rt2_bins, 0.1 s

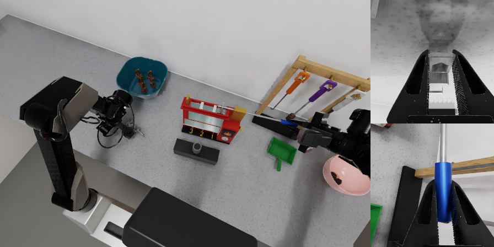R 493 -204 208, 39 75 -53, 72 11 69, 15. L 292 446 18, 8 47 -88, -99 16 -1, 22. Camera 128 4 727, 38 18 -91, 42 -91 0

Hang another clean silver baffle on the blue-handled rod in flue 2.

0 128 128 128 128 128 128 255 127 127 143 127 130 128 255
